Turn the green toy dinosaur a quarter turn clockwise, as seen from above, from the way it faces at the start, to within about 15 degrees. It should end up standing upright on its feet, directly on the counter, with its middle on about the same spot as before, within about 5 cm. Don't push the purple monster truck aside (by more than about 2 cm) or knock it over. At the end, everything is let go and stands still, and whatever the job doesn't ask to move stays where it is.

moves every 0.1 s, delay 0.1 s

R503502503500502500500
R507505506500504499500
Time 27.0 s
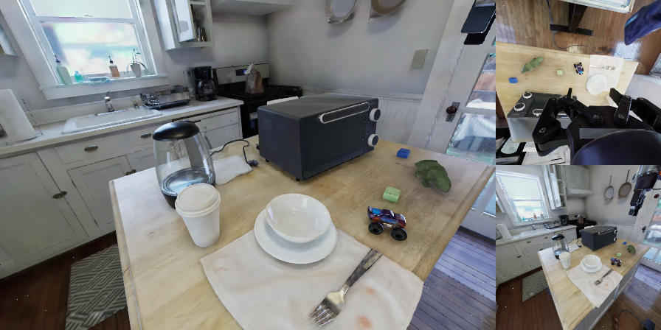C528 R580505334484599495428484432088e652426236

R516511514500509498500
R525517523500513498500
R532522529500514497500
R535525532500513497500
R535526532500512497500
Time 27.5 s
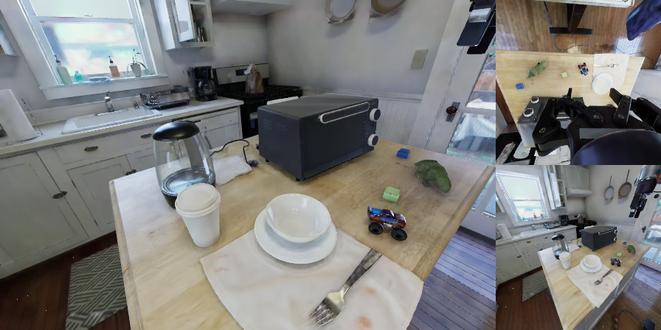C528 R586509339484599495421484440088e651426237

R534527532501512497500
R533528531501511497500
R532528531501511497500
R524521523501508498500
R524522523501508498500
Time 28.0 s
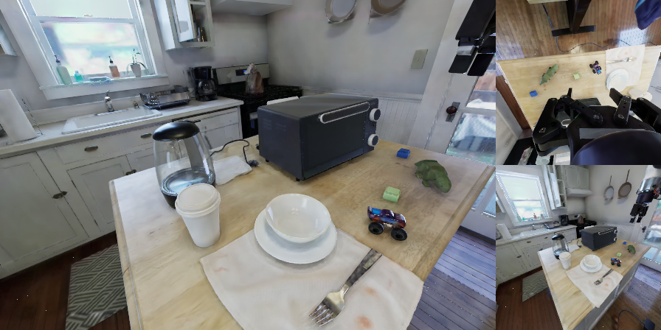C528 R598519350486599496414486451088e648425243

R525524524501509497500
R529528527501510497500
R524523522501508497500
R524525522500508497500
R524527522500509497500
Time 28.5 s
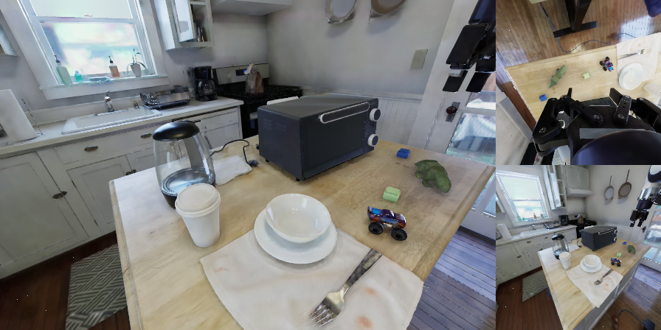C528 R606528357487599497409487460088e645425249

R526530525501510497500
R527534527501512497500
R526537527500512497500
R522534523500511498500
R520535523500512498500
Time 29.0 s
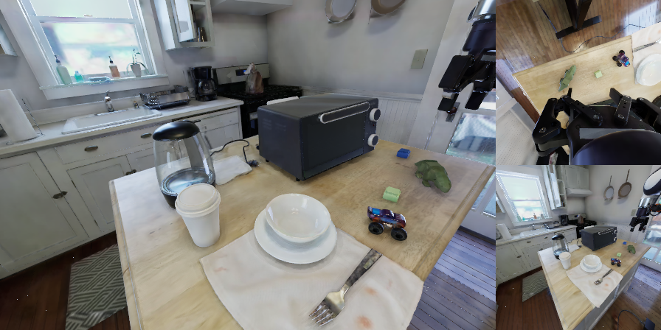C528 R616540364491600499405491470088e642426257

R519536523500514499500
R514529520500512499500
R514531520500513499500
R513533521500514498500
R513535520500516498500
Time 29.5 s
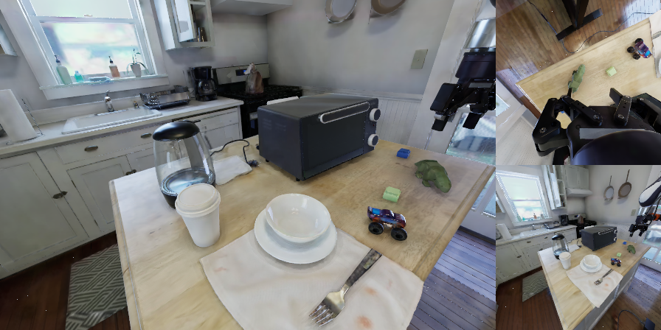C528 R622552369493600499402493483088e637428267

R513536520500516498500
R509526516500512498500
R507523515500512498500
R505519514500513499500
R504515513501512499500
